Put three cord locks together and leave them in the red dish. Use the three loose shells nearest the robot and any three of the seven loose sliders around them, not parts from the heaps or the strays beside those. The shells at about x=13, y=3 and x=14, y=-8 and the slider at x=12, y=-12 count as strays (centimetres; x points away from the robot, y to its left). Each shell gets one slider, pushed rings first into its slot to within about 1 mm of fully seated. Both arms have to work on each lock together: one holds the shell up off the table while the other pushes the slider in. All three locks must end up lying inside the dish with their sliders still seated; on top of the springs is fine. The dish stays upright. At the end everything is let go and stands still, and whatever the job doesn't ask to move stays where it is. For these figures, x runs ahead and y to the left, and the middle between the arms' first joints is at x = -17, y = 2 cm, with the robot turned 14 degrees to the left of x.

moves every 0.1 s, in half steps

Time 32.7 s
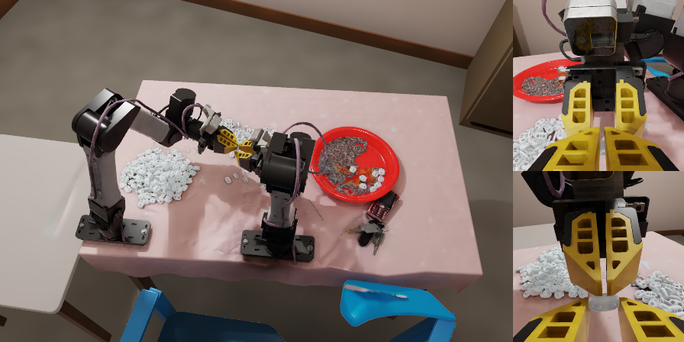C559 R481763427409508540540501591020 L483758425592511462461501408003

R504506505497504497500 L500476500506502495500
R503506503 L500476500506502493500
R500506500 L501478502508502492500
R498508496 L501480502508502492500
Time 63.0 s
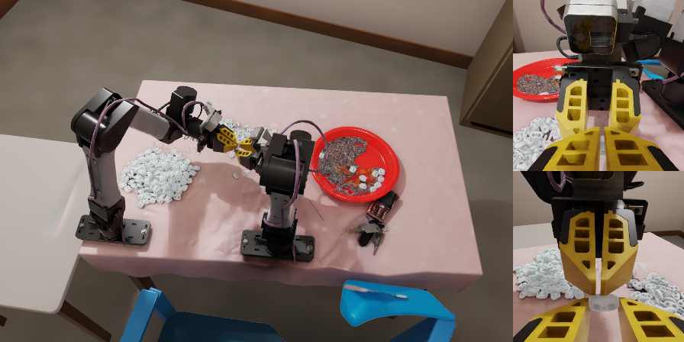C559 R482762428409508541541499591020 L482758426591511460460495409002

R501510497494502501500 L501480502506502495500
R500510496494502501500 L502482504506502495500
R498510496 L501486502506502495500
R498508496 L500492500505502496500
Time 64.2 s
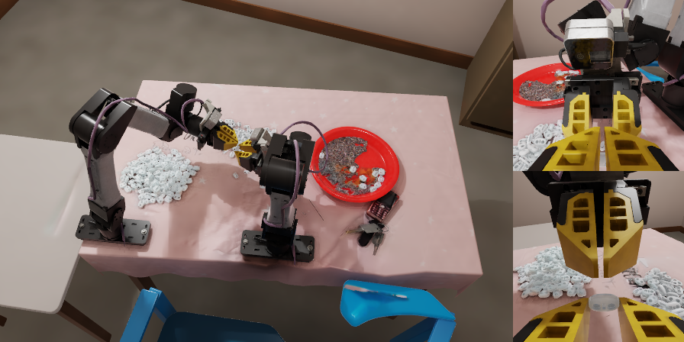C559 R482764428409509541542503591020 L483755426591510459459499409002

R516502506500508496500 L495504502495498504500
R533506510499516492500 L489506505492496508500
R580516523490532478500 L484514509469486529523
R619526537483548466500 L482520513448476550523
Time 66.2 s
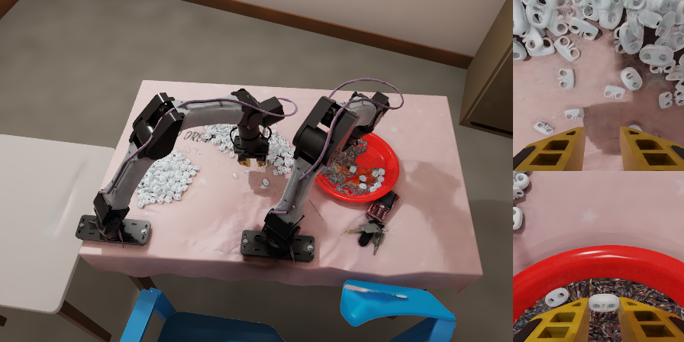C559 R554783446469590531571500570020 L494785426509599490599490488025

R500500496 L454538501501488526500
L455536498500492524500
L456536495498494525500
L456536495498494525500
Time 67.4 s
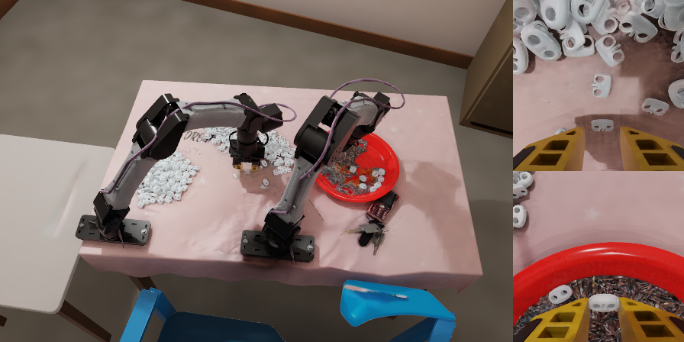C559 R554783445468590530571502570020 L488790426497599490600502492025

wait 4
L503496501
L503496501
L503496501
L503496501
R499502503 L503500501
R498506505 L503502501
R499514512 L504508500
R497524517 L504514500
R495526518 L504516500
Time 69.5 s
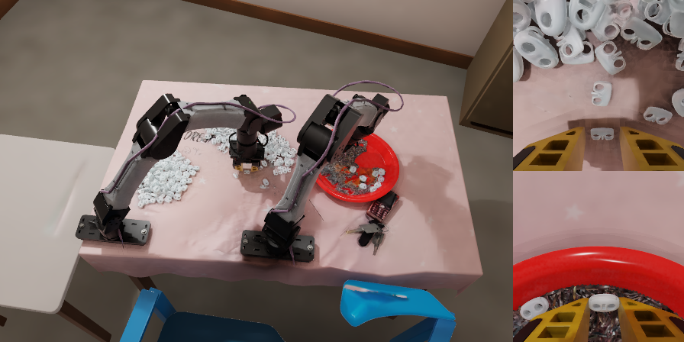C559 R555787448469590531571500570020 L488792427498600491600501492025

R486508498 L500504500
R486508498
R489506496
R495502498
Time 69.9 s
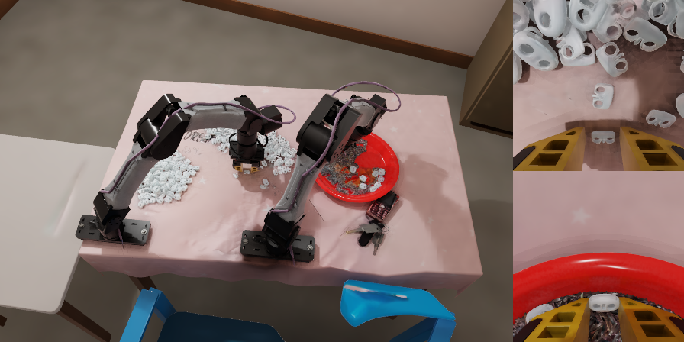C559 R553788448468590530571502570020 L488793427497599490600502492025

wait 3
L500500500
L502502499
L500506500
L500508500
L500510500
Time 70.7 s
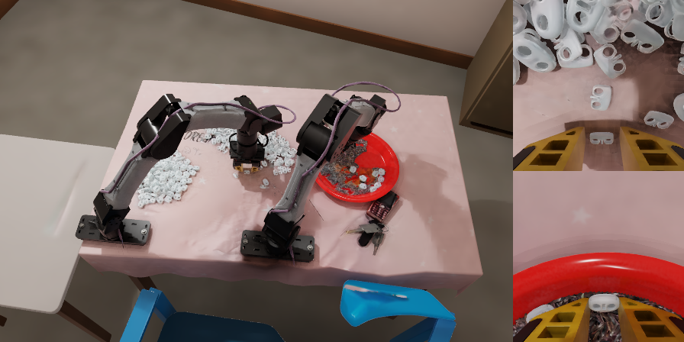C559 R553789448468590530571502570020 L488793427498600491600501492025

L499508498
L497508497
L497506497
L497508497500500500485
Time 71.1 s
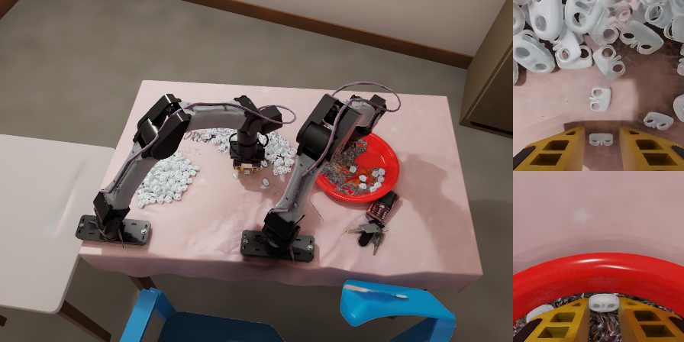C559 R553789448468590530571502570020 L488793427499600491600501492022

L497508497500500500485
L494506496499500503492
L494506496
L494506496
L494506496
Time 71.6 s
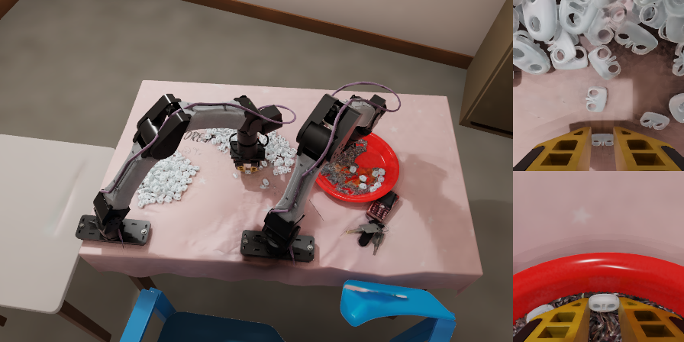C559 R553789448468590530571502570020 L489793427499600491600500493016

R500498500500500500514 L494506496499500503506
R500498500500500500509 L494506496
R503486497500500500505 L494502496
R503476492 L494498496
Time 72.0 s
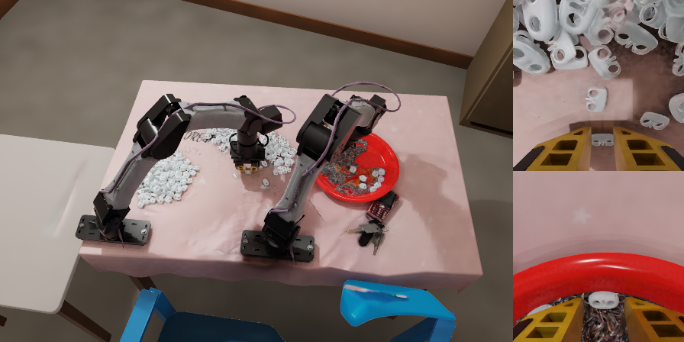C559 R553789448468590530571502570030 L489793427499600491600500493016

R478450475487502499500 L493478499
R454424461478506499500 L493458499499502498500
R411420439464512492489 L484424507496512476500
R379432420452516486489 L479392516493522450500
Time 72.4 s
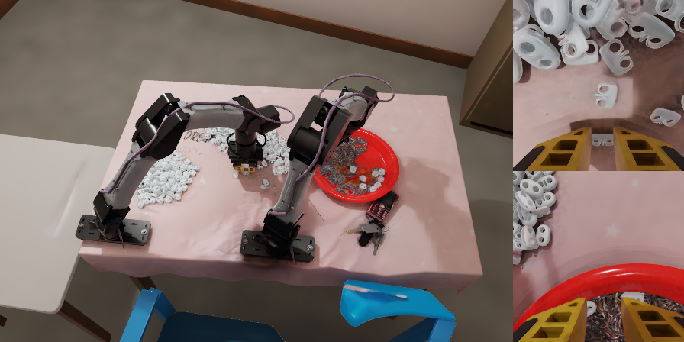C559 R543779444469592523572507569022 L485792426500599487600499491016

R357464400443524480494 L474372531499540415500
R357488391439530472500 L488360547511552383500
R368510390448538462500 L501376548531566368500
R377518397459542453500 L515390548546574363500
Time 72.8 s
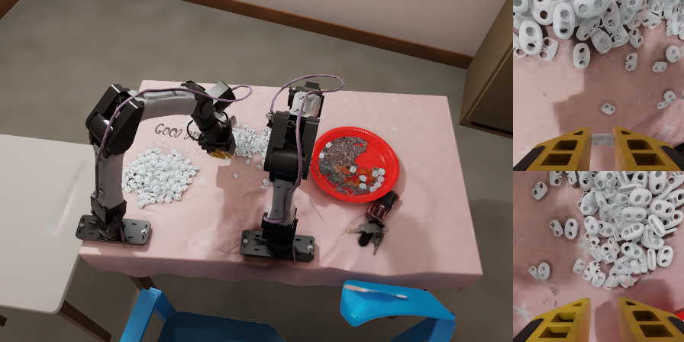C559 R515777429481598499575516564019 L473780431540590482587457477016

R404538413474542450500 L524398549569578364500
R429552435485542452500 L525392550585576366500
R473556468495538465500 L518382551604574370500
R501550497504530474500 L515370553617570375500
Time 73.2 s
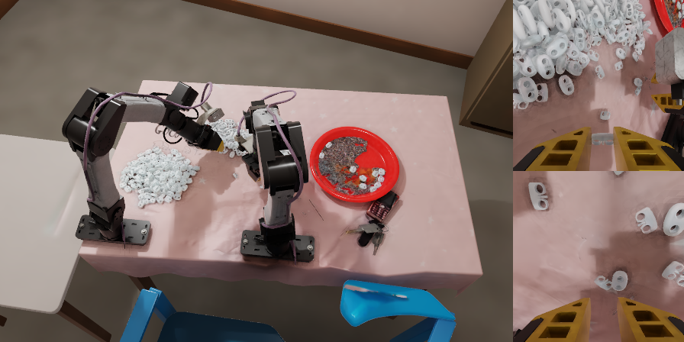C559 R500785416498599487583509554019 L470776436578561485544431443016

R517534519510522483500 L509364551631568382500
R516524521510514487500 L501364546640564387500
R514512518507508490500 L497374537636556402500
R513506514505506491500 L492392526626548415500
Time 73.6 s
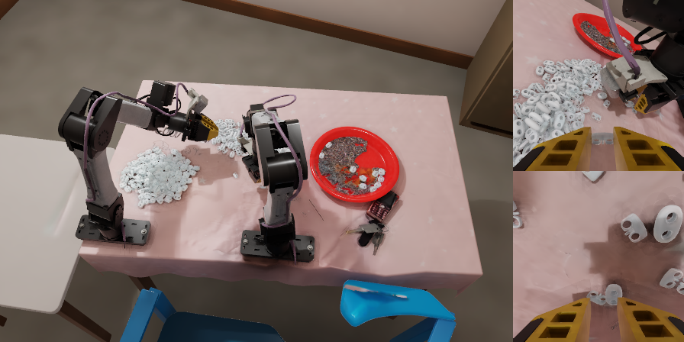C559 R500788417500599489587505549019 L468766444595530489504456410016

R513506510503504492500 L497414512596538440500
R514504507503502492500 L501428502569528458500
R514504507501502493500 L505440498547520473500
R511504504501502493500 L505450498533514481500
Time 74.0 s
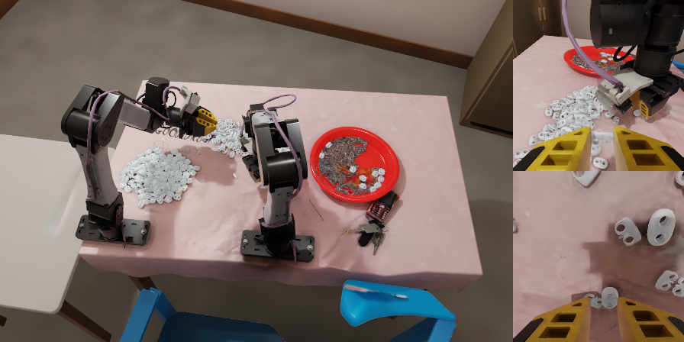C559 R501788418502600490588503548019 L467760446598513484486489402016

R508502503 L504460500525510487500
R505500502 L503466501519508489500
L503468501517508490500
L503470501516506491500
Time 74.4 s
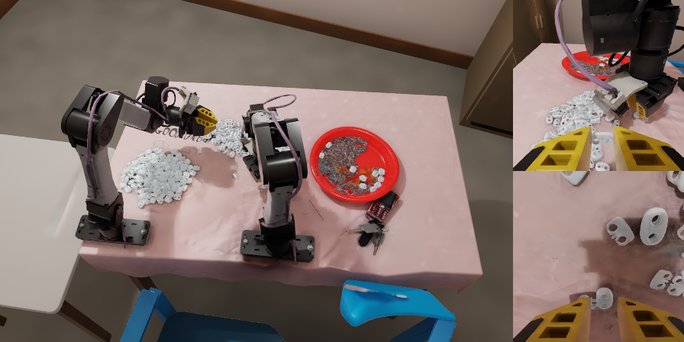C559 R502788418504599491588501547019 L467758445598511482483494402016

L503474503513504494500
L502480505509502496500
L502484504505500498500
L501490502
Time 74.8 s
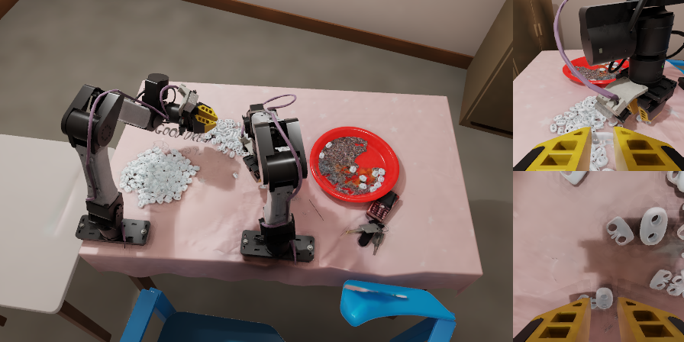C559 R502789418504599491588501547019 L468756446598509481481499402016

L500494500
L500496500
hold
hold
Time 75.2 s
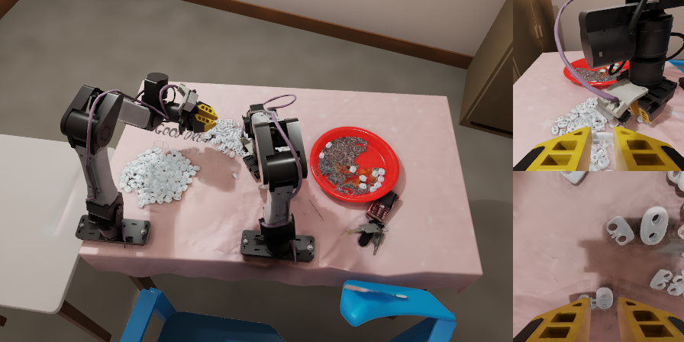C559 R502789418504599491588501547019 L468755446598509481481500402016

hold
hold
hold
R500502500
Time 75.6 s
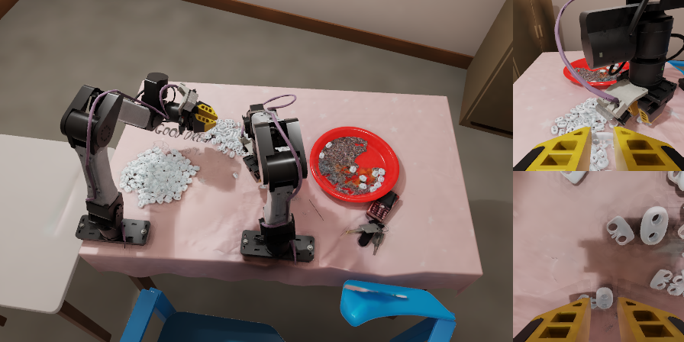C559 R502789418504599491588501547019 L468755446598509481481499402016

R500504500
R500510500
R501516502
R501516502
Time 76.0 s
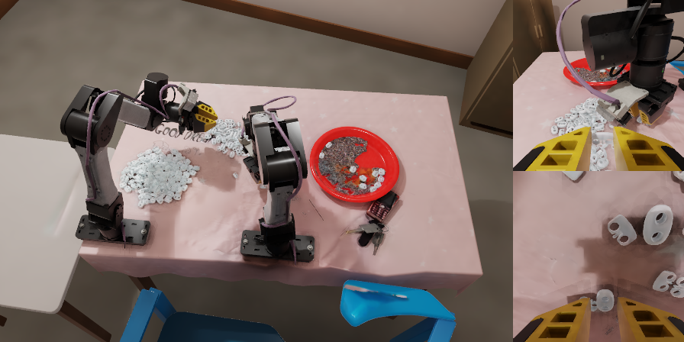C559 R502789417504600491588501547019 L468755446598509481481499402016

R501514502
R501510502
R501508502
R500512500
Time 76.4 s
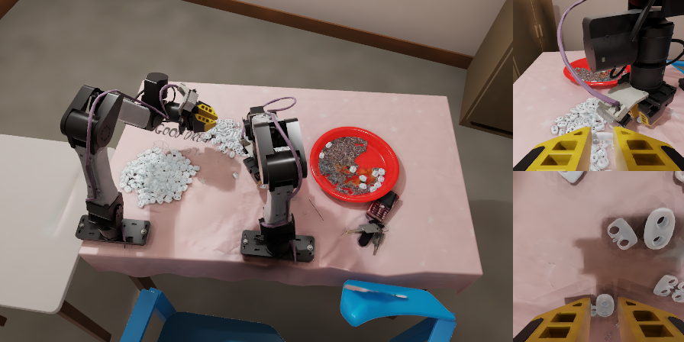C559 R502791418504600492588501547019 L468755446598509481481499402016

R500516500
R500514500
R500510500
R499506503
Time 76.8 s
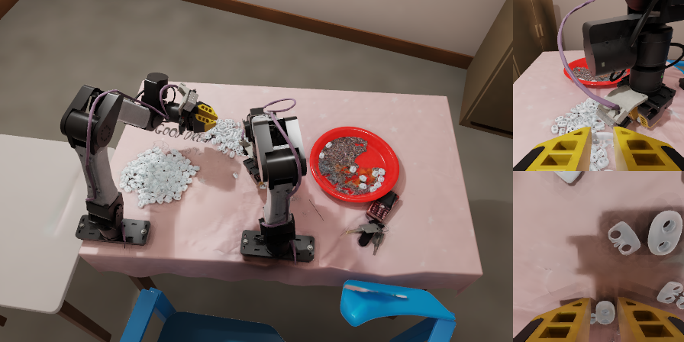C559 R502792418504600491588501547019 L468755446598509482482499402016

R500504500
R500504500498498501489
R500504500498498501489
R500504500498498501495
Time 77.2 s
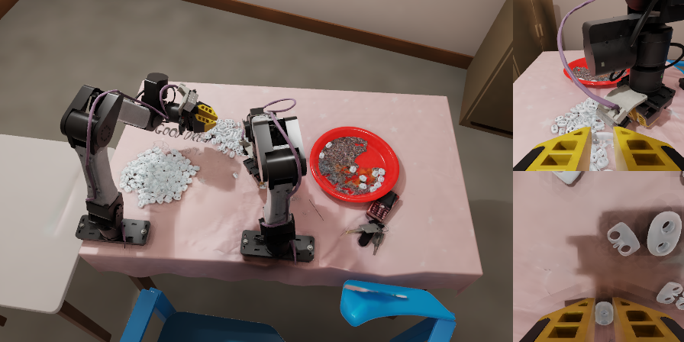C559 R502792418504600491588501547012 L468755446598509482482499402016

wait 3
R500504500498498501504
hold
R500500500
R500498500
R500488500498504501500
R501480502498508501500
R505478506498534501500
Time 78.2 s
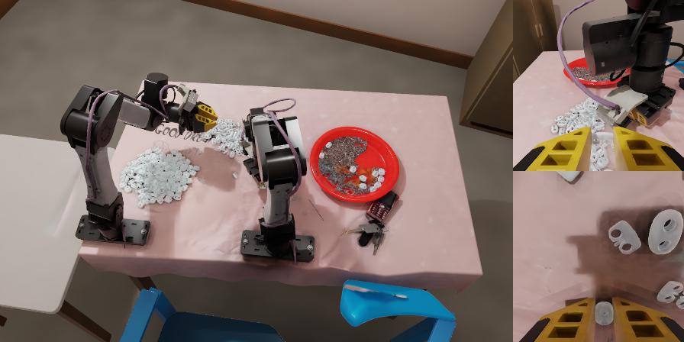C559 R502792417504600491588501548012 L468755446598509482482499402016

R507476515500562500500
R507486515501564502500
R502498510499558503500
R499506503499538503500
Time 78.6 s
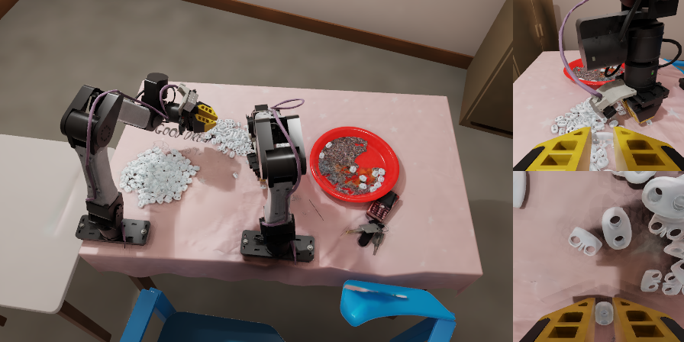C559 R504791419502599490598500522012 L468755446598509482482499402016

R496508506499524503500
R494504507502514504500
R496500506502508504500
R496500506503506503500
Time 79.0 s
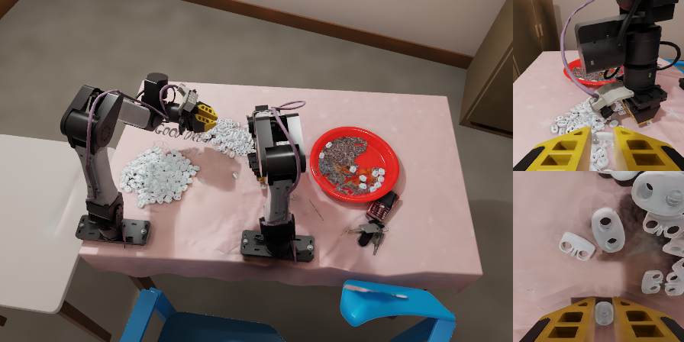C559 R504792419502599489599500516012 L468755446598509482482499402016

R496500506503504503500
R496500506503504503514
R496500506503504503507
R496490506502500504500
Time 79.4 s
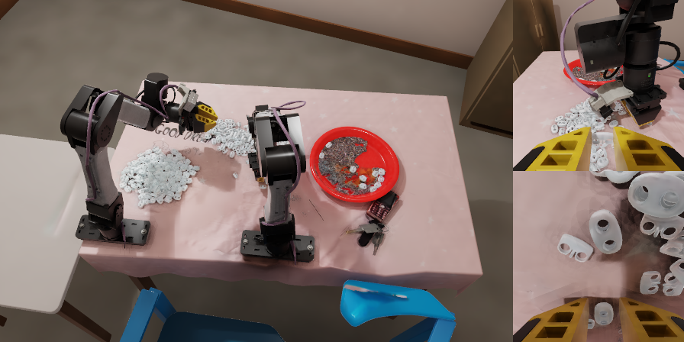C559 R504792419502599489599500515021 L468755446598509482482499402016

R495480504502496504500
R499472503503464503500
R501464502503434503500
R503462501506398504511
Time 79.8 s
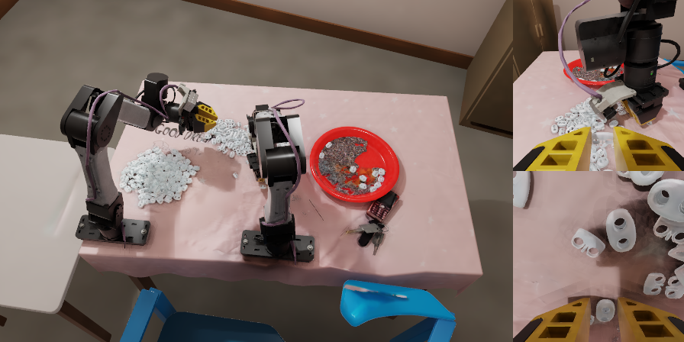C559 R504791419501599490595502531022 L468755446598509482482499402016

R504466500505374502511
R506474499504358500506
R508482494503348497500
R509490490499346494500
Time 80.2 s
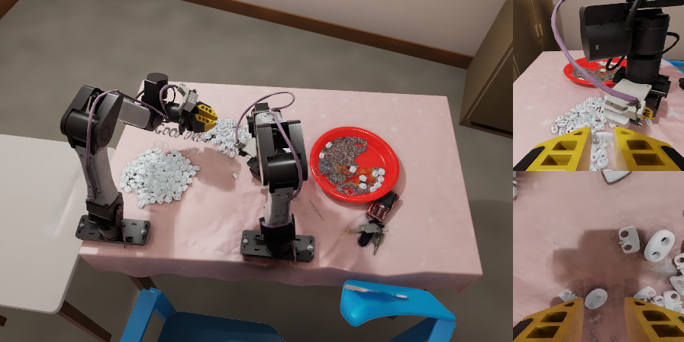C559 R504789420504600494558502581030 L468755446598509482482499402016

R508494492501344493500
R505496498501368493500
R504498500501390493500
R503496503502426495500
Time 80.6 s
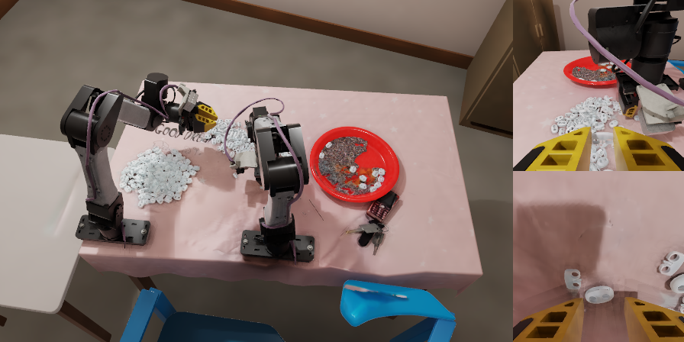C559 R504790419507600497503503600030 L468755446598509482482499402016

R503492503503454497500
R503490503503474497500
R503490501503484497500
R504490498503490497500
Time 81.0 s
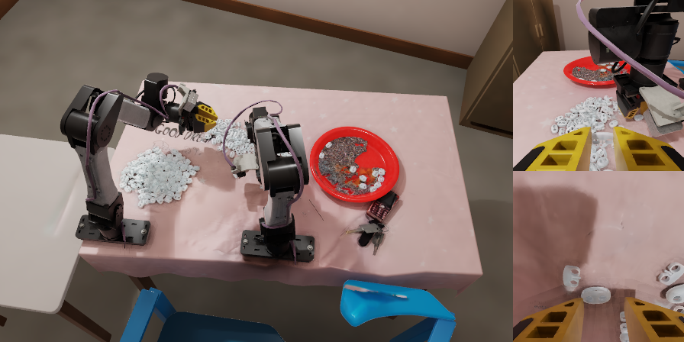C559 R504790419507600499490502599030 L468755446598509482482499402016

R504490498501492497500
R503490497
R502494495
R502496495
